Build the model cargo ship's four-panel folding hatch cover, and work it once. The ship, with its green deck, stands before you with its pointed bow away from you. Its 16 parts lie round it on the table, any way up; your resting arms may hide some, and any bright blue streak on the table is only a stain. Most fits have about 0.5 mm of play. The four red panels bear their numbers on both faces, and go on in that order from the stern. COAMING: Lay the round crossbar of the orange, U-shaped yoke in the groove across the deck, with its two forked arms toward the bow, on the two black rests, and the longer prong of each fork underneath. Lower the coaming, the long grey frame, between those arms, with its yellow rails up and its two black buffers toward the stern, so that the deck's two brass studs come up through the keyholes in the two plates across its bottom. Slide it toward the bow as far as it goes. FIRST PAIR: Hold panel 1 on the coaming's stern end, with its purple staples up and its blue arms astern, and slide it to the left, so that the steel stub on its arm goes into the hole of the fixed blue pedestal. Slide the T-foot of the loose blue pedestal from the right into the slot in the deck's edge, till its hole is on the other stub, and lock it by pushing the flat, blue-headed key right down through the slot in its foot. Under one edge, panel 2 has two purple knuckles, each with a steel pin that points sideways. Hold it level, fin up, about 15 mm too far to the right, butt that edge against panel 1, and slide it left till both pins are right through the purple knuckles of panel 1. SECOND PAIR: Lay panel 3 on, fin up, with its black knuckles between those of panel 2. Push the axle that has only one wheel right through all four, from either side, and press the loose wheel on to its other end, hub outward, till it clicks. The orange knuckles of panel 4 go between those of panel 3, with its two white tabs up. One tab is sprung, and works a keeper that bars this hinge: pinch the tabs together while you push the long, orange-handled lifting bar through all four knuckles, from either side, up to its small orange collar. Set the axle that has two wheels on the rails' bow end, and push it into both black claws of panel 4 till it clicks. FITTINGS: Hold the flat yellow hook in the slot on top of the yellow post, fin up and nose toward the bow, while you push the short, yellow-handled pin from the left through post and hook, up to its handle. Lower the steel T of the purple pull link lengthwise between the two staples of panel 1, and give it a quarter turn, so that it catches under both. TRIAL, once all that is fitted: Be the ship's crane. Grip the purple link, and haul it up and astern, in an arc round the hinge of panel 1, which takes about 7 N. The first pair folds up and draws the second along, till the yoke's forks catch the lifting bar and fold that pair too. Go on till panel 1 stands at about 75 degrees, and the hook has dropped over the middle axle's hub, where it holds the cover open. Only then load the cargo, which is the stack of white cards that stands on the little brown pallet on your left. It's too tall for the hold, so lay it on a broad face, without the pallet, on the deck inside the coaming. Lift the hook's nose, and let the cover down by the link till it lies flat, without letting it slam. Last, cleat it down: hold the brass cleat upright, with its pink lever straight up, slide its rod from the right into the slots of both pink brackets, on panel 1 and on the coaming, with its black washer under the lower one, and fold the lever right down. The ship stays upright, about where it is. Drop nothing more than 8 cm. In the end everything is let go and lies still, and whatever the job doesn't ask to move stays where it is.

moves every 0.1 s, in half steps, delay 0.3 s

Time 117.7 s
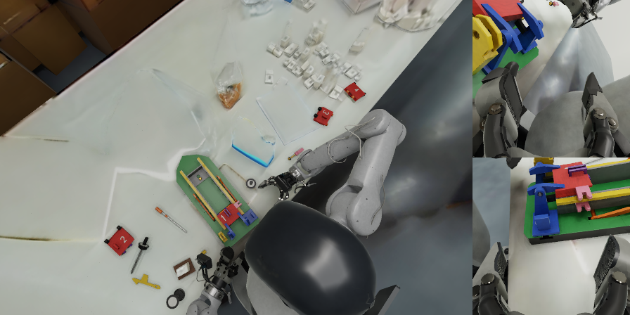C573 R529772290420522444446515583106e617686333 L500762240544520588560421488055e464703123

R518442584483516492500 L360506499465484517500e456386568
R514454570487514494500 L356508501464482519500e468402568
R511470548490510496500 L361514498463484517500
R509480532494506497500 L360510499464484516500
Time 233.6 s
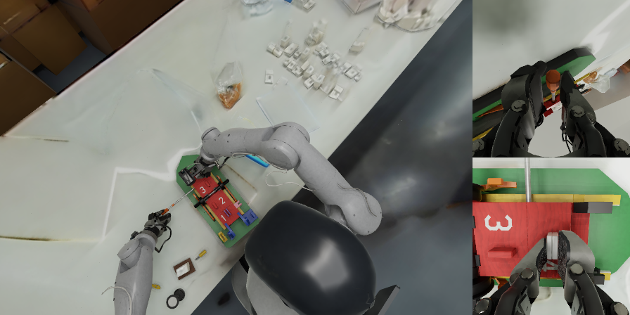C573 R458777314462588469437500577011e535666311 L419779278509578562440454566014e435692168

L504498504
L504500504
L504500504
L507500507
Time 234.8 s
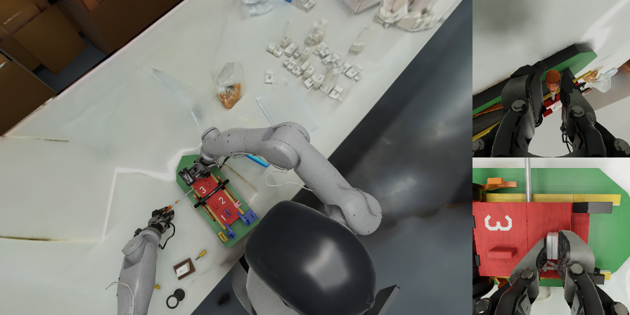C573 R458777314463588469437500577011e535666311 L423779281509578562440454566014e434692170

L512500508
L512500508
L512500508
L510500509
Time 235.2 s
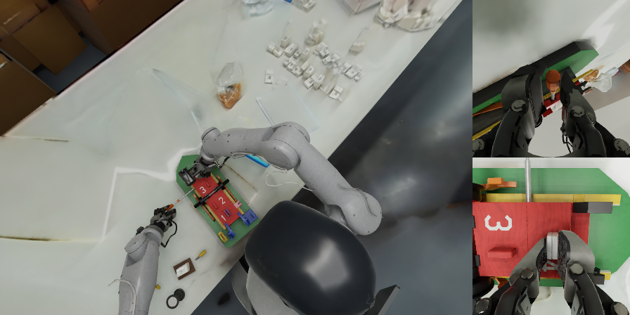C573 R458777314463588469437500577011e535666311 L425779282509578562440454566014e434692171

L510500509
L512498508
L510498507
L512500508
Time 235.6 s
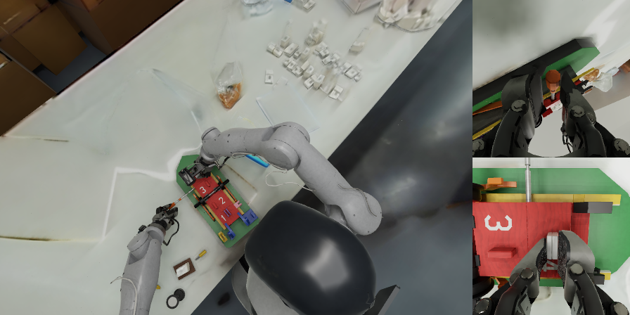C573 R458777314463588469437500577011e535666311 L427779284509578562440454566014e434693172

L512500508
L512500508
L510500509
L512500508
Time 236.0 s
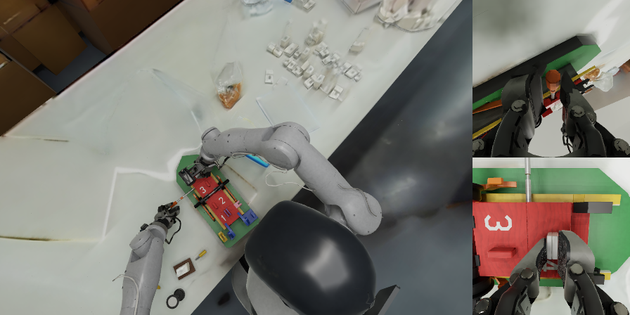C573 R458777314463588469437500577011e535666311 L428779286509578563440454566014e434693173

L512500508
L512500508
L512500508
L510500507
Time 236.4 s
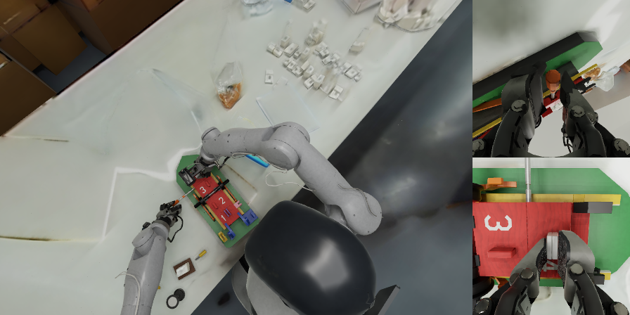C573 R458777314463588469437500577011e535666311 L430779287509577563440454566014e434693174

L510500507
L512500508
L512500508
L510500509
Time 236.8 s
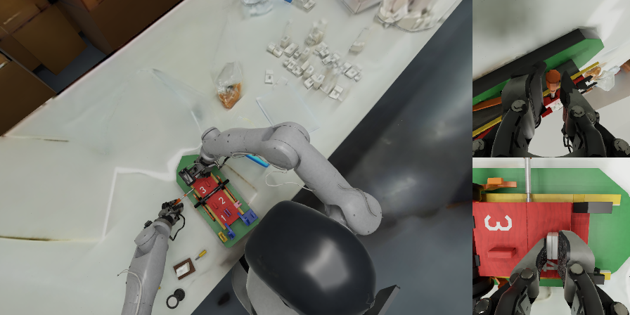C573 R458777314463588469437500577011e535666311 L432779289509577563440454566014e434693175

L510500509
L513498509
L513498509
L513498509
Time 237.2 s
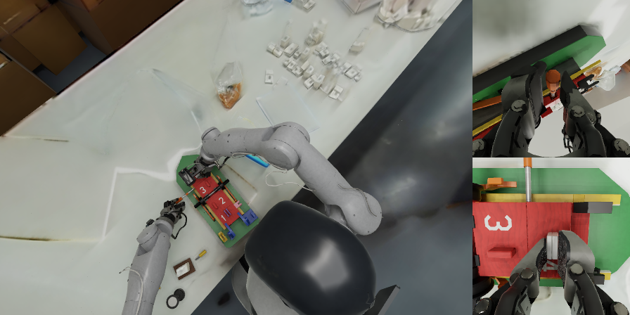C573 R458777314463588469437500577011e535666311 L434779290509578562440454566014e434694176

L513498509
L513498509
L513498509
L513498509
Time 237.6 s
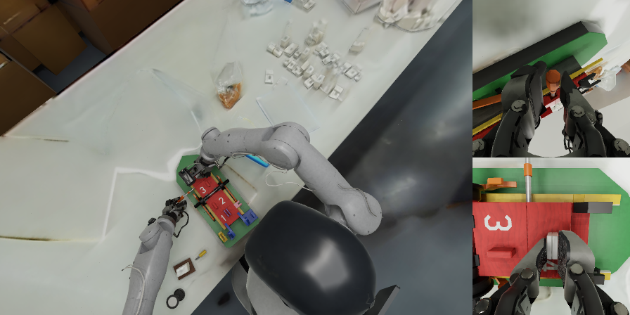C573 R458777314463588469437500577011e535666311 L435779291509578562440454566014e434694178

L512498511
L512500511
L513498509
L513498509
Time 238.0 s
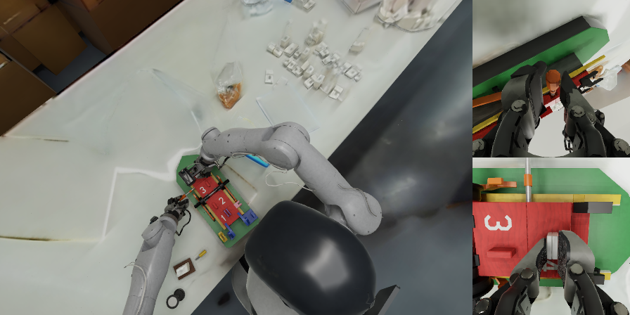C573 R458777314463588469437500577011e535666311 L437779293509578562440454566014e434694179

L513498509
L513498509
L513498509
L513498509
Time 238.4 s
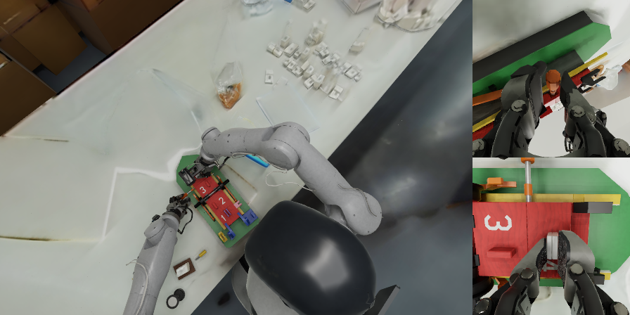C573 R458777314463588469437500577011e535666311 L439779295509578562440454566014e434695180

L509498508
L507498507
L507500507
L509498505
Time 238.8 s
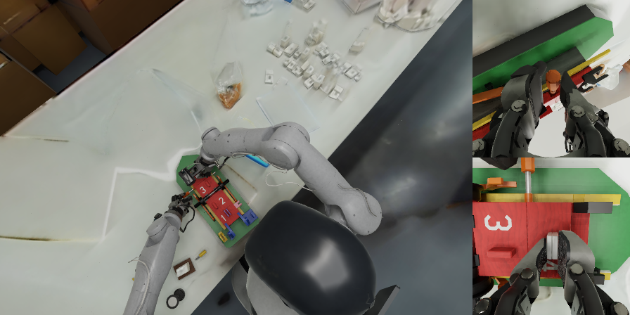C573 R458777314463588469437500577011e535666311 L441779296509578562440454566014e434695182

L507498504
L506498503
L504498504
L504498504
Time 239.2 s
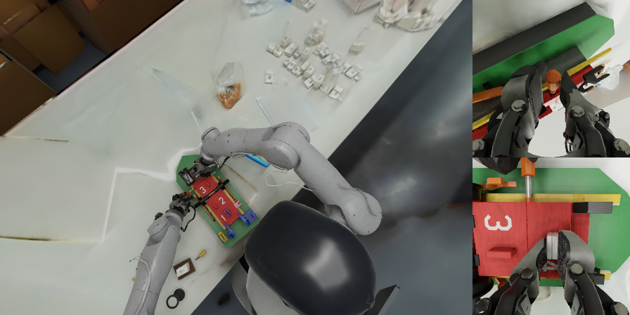C573 R458777315463588470437500577011e535666311 L442779297509578562440454566014e434695183

L506498503
L506498503
L506498503
L506498503
R501502499500500500520 L503498503500500500514
R501502499500500500520 L501500501500500500511
R500502500500500500515 L500500500500500500509
R499502504 L496500499
R506488508 L494490489
R513476512 L492480479
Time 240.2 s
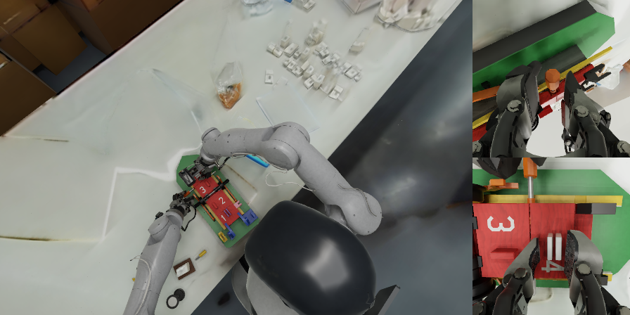C573 R458777314463587469437500577028e535666311 L442779297509578562440454566023e434695183

R516462521 L492468471
R518458525 L491464468
R517464523e528476514 L492468473
R514472521e526484516 L492474479
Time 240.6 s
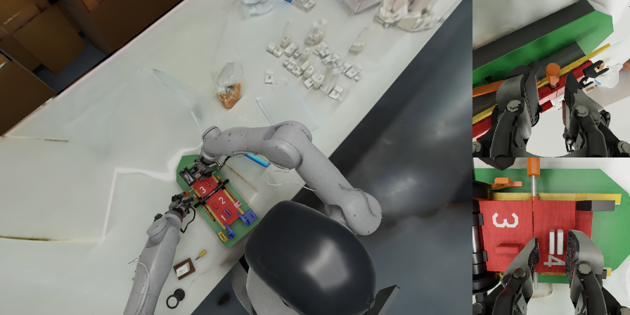C573 R459774314463587469436501577029e537664311 L442776295509578562441454566023e434694180

R506484511 L495486487
R502494507 L496496496
R502500504
R502500504
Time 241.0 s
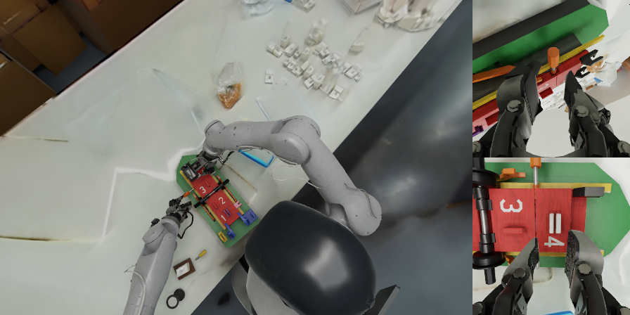C573 R462768317463587469436500577029e541659313 L441771290509578562440454566023e434691174

R502500504
hold
hold
hold
